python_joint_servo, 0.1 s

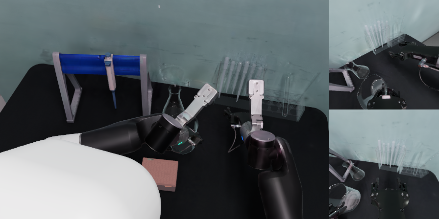R joints 33 28 -27 -87 44 43 -14, 640 -165 163, 84 22 -50, 25 -97 -1, 68. L joints -59 15 68 -87 -93 48 57, 533 -41 137, 61 -22 -76, -45 -89 -10, 7. Camera -31 -109 983, 59 17 -79, 28 -96 0
right.servo_j([0.574, 0.481, -0.477, -1.514, 0.776, 0.751, -0.246])
right.gripper.move(0.068)
left.servo_j([-1.021, 0.259, 1.180, -1.521, -1.622, 0.843, 0.989])
left.gripper.move(0.007)

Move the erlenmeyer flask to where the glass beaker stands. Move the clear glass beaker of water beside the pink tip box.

right.servo_j([0.567, 0.511, -0.437, -1.514, 0.792, 0.776, -0.261])
right.gripper.move(0.069)
left.servo_j([-1.064, 0.256, 1.248, -1.521, -1.604, 0.842, 0.893])
left.gripper.move(0.000)
